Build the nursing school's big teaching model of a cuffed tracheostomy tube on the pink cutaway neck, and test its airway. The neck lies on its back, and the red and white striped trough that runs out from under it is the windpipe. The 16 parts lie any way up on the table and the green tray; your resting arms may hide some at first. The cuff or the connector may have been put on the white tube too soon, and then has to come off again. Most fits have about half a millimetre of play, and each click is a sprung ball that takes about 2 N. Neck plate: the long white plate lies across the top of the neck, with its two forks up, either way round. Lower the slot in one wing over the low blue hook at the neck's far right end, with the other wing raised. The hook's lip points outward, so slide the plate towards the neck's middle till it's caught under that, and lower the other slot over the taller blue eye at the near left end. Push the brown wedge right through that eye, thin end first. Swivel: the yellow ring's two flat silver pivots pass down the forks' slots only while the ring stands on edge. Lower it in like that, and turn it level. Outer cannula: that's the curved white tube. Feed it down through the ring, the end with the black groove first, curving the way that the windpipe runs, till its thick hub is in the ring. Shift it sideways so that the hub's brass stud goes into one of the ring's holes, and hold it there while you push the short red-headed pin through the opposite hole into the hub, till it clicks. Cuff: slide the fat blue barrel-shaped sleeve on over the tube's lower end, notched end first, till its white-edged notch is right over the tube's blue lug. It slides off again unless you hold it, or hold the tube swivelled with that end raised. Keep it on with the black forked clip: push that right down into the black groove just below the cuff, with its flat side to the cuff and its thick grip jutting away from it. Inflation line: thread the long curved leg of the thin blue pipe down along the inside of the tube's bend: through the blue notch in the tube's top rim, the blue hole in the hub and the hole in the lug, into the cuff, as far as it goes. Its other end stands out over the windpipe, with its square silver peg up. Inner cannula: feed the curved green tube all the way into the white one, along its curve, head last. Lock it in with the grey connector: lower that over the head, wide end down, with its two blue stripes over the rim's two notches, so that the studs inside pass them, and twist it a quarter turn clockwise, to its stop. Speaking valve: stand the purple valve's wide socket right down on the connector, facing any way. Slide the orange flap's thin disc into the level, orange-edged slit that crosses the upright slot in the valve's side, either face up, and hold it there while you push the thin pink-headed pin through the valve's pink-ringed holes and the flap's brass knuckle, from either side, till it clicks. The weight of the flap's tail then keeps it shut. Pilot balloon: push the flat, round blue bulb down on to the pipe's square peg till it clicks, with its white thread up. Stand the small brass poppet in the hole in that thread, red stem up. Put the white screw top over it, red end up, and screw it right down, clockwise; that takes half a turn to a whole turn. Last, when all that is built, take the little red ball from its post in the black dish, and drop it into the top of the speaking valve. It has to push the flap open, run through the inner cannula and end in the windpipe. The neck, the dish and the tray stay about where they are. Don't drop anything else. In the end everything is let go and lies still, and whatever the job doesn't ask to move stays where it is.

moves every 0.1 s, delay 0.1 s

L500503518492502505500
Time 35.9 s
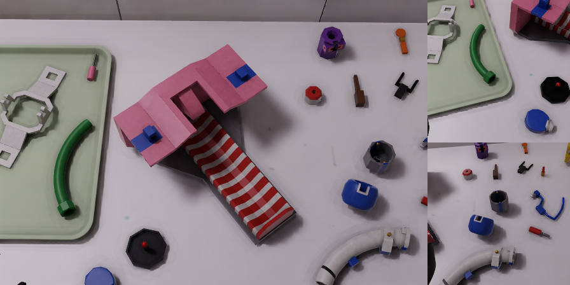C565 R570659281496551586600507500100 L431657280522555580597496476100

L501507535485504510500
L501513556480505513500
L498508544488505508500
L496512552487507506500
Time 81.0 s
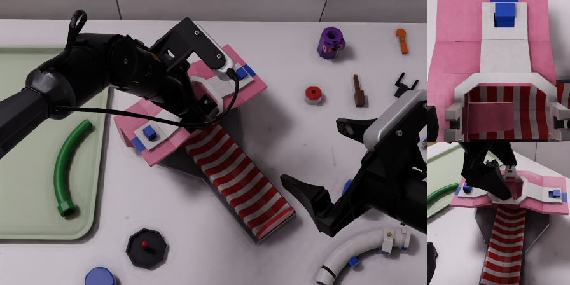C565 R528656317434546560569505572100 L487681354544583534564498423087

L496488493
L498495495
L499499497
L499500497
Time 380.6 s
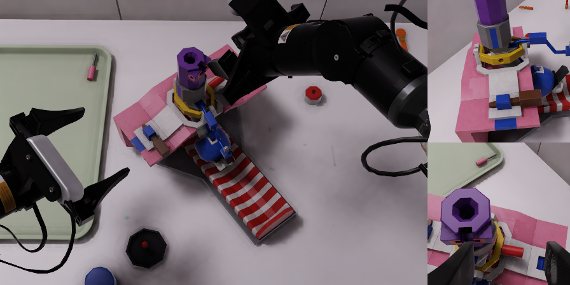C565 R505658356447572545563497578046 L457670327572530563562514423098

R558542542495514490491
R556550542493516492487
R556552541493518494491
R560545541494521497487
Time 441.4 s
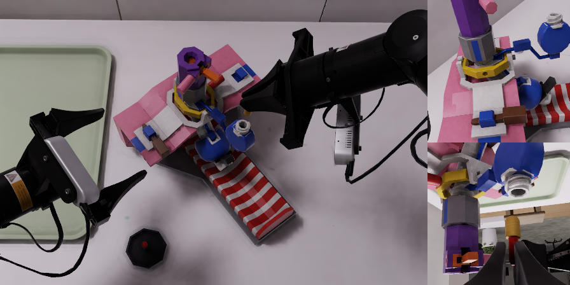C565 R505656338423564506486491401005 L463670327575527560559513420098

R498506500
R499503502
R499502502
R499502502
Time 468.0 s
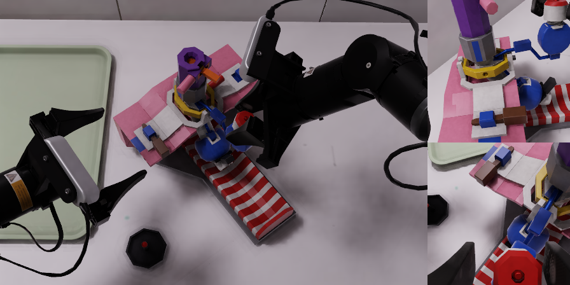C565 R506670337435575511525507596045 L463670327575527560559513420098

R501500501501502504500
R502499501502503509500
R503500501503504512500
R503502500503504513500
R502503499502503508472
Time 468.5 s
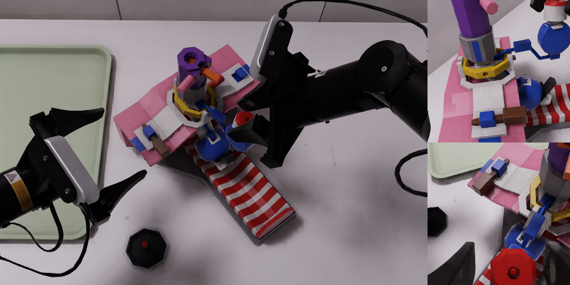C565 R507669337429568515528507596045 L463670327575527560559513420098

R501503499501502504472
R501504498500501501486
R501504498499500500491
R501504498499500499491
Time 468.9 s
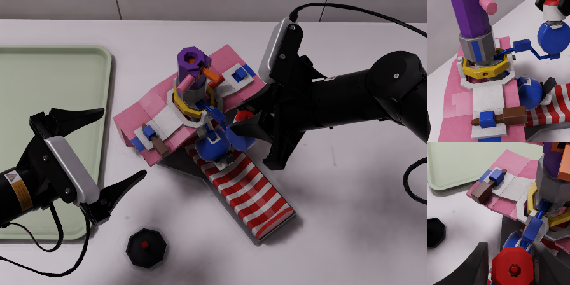C565 R507668337425564518529507595027 L463670327575527560559513420098

R501504498499500499491
R501504498
R501504498
R501504499
R500503499
R500503499
R500503499
R501503499
R501503499
R500502499
R500502499
R500502499
R501502500
R501502500
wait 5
R499499500498509497490
R498497501495518495490
R499497502494525493490
R499498503495527492490
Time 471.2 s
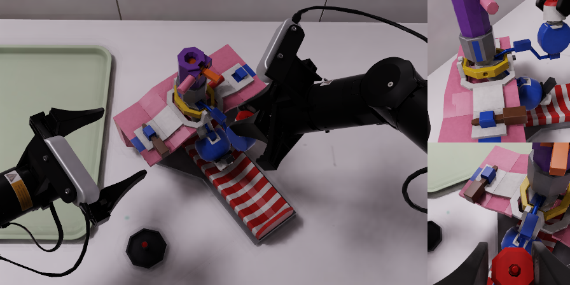C565 R507669337430567525541509591027 L463670327575527560559513420098

R500498503495528493490
R500498502496528495490
R500498502496528498490
R500498501497528499490
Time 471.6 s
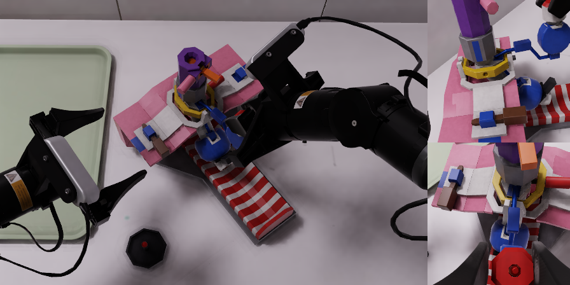C565 R506668337447575540568508573027 L463670327575527560559513420098

R501499501496528500490
R501499500496529499490
R502499500496529499490
R502499501496529499490
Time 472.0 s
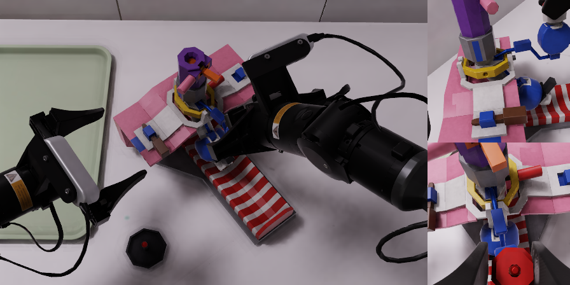C565 R506668336463577552587509549027 L463670327575527560559513420098

R503499501496529499490
R503499501496529499490
R503499500496530498490
R503499500496530498490
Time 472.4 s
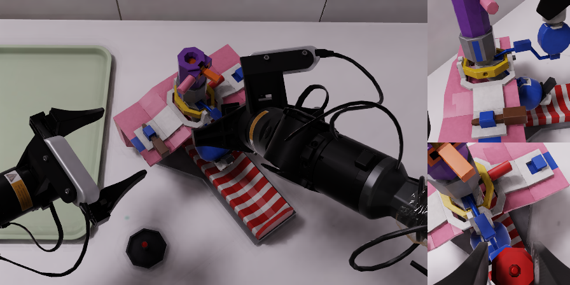C565 R505668336482579558598509519027 L463670327575527560559513420098

R502499500496530499490
R502499499496529499490
R502499498496529499490
R501499497496529499490
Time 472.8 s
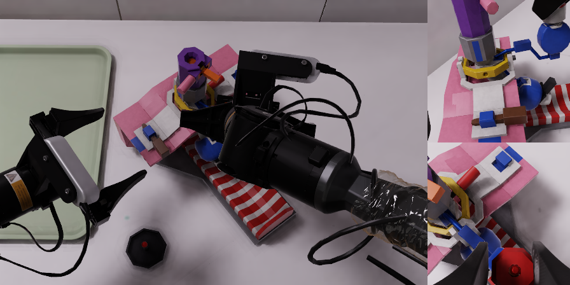C565 R505668336503582558599506487027 L463670327575527560559513420098

R500499497497520500490
R499499497498511501490
R498499497499504501490
R497498497
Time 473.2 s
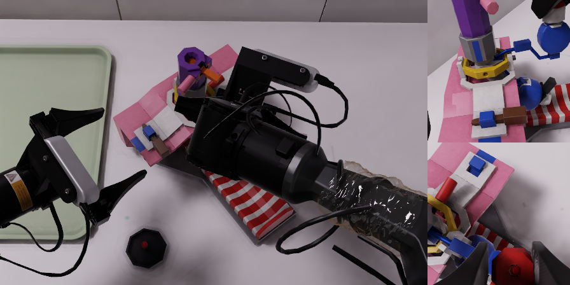C565 R505669336515582555594504468027 L463670327575527560559513420098

R497498497
R497498497
R497499497
R498499498
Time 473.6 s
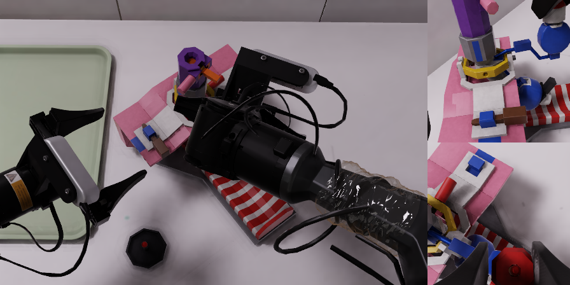C565 R505668336516582554594504467027 L463670327575527560559513420098

R498499499
hold
hold
hold
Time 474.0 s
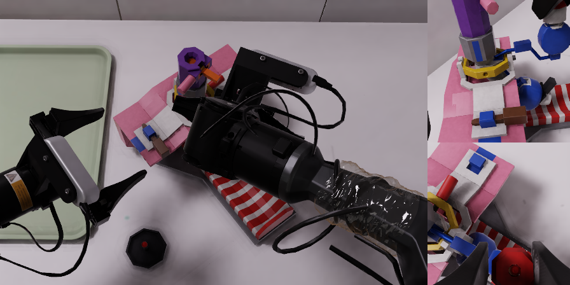C565 R504668335515583554594505466027 L463670327575527560559513420098

hold
hold
R501499500500501500519
R501499500500501500519
R500498502502481501512
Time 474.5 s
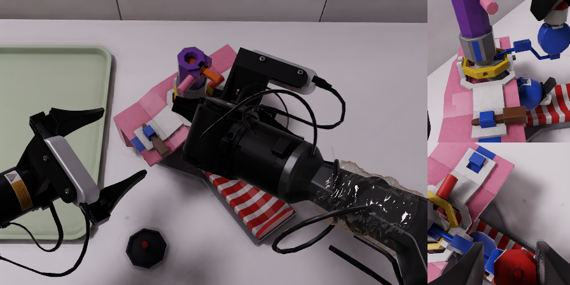C565 R504669335516583553594504466039 L463670327575527560559513420098

R499496504505461503500
R495495504507447505500
R493493505509444506500
R492493504510444505500
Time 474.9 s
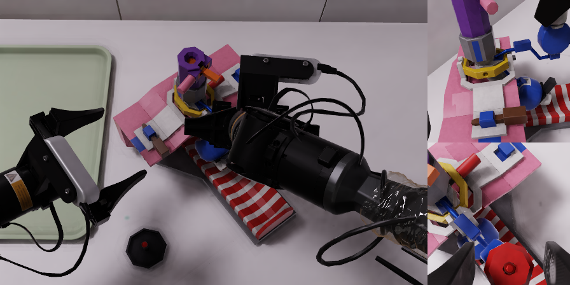C565 R506670334492583556600507504045 L463670327575527560559513420098

R493494502508451505500
R494492502508462504500
R496492501508466504500
R497492503508472504500
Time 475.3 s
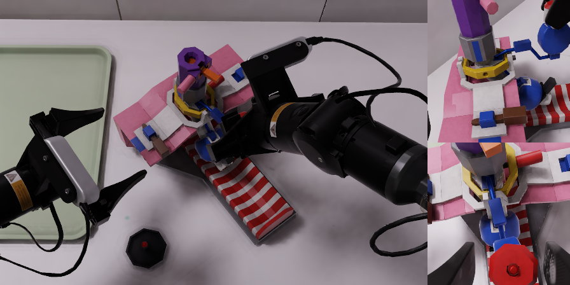C565 R506670335461580546584510553045 L463670327575527560559513420098

R498493502508468503500
R499492503507474504500
R499495501507465503500
R498495499507457504500
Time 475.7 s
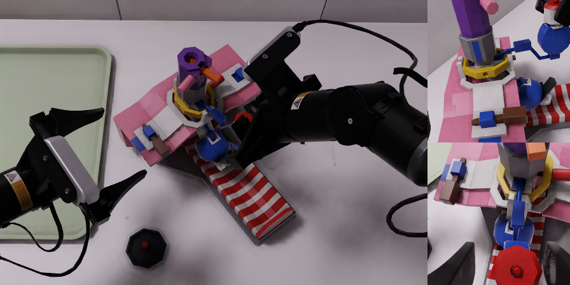C565 R506670336444576533561510579045 L463670327575527560559513420098

R499495500507466503500
R499494499505481503500
R500495501503495502500
R501496503
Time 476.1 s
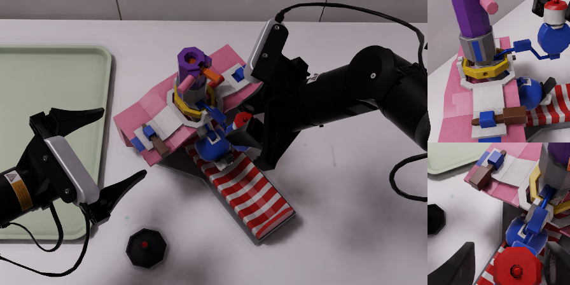C565 R506670336434573516532509594045 L463670327575527560559513420098

R502496504
R502496504
R502497503
R501497503
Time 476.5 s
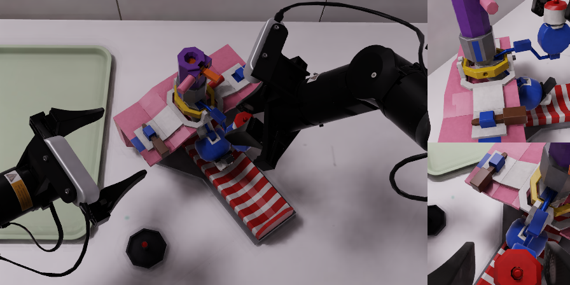C565 R506670336433573516531508595045 L463670327575527560559513420098

R501497502
R500498501
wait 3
R500499500501500500472
R500499500501500500472
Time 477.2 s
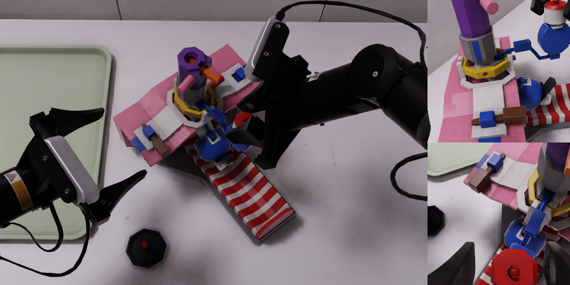C565 R506669337433572516532508595038 L463670327575527560559513420098

R500499500500500500486
R500500500500500500490
R500500500500500500490
R500500500500500500490
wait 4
R500500501497509500490
R500499501495518500490
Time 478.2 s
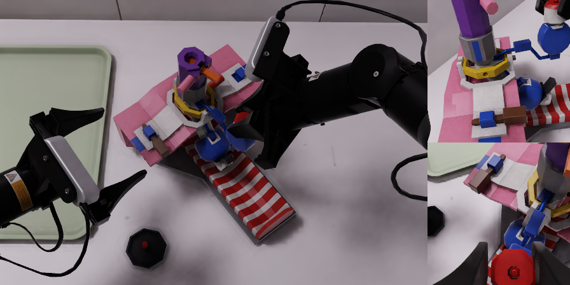C565 R506669337433572517532508594028 L463670327575527560559513420098

R501500502492526500490
R501504501491528499490
R502506501492528498490
R502506501493528498490
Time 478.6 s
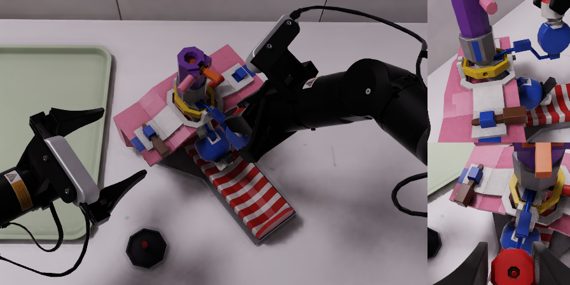C565 R506667337439574529556514582028 L463670327575527560559513420098

R503505501494528498490
R503504502496528499490
R503505502497529498490
R503505501497529498490
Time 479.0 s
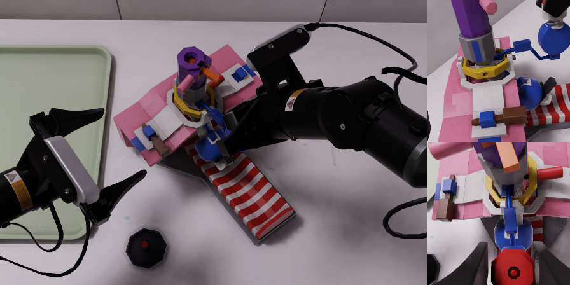C565 R505668336452577541579518559028 L463670327575527560559513420098

R503505501497528498490
R504505501497528498490
R504505501496528497490
R504505502496529497490
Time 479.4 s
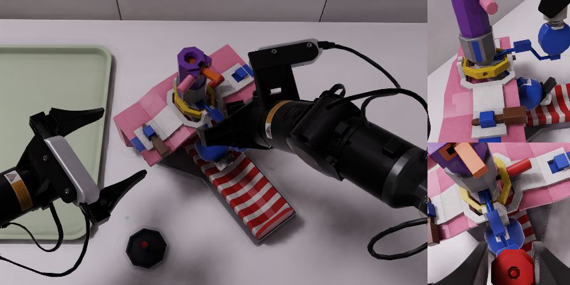C565 R505668335468579552593518531028 L463670327575527560559513420098

R505505501496529497490
R505505501497528497490
R505505501497528496490
R505505501497528496490
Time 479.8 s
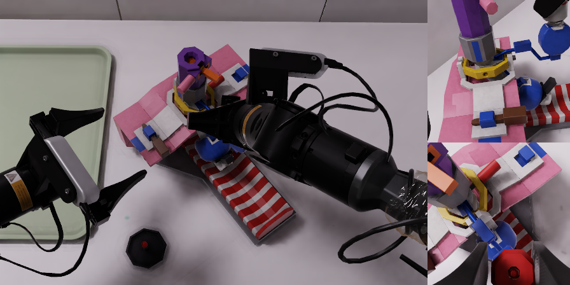C565 R504668335486582556598517499028 L463670327575527560559513420098

R506505500497529496490
R506505500497529496490
R505505500498519496490
R504504500500510497490
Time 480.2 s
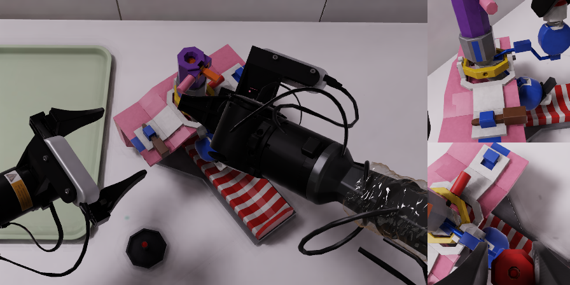C565 R504668335505584554594515468028 L463670327575527560559513420098

R502504500500503497490
R501504501501501497490
R501504501501501497490
R501504501501500497490
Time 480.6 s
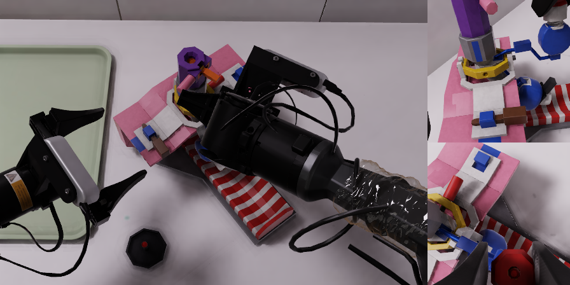C565 R504668335508584553592514464028 L463670327575527560559513420098

R501503501
R500503500
R500503500
R500503499
